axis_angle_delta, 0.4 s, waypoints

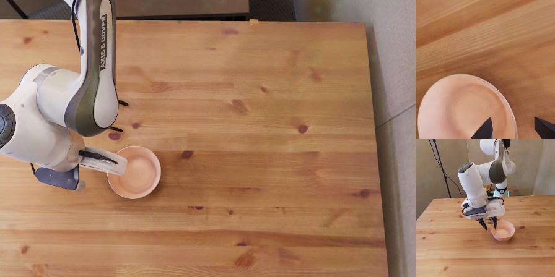R 661 -155 52, 8 28 -96, -26 -92 -29, 49. Camera 815 85 954, -23 0 -97, 4 100 -1

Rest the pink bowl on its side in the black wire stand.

position: -0.5 0.6 -1.2; rotation: 0.56 -0.24 0.79 0.1; gripper: 5.0
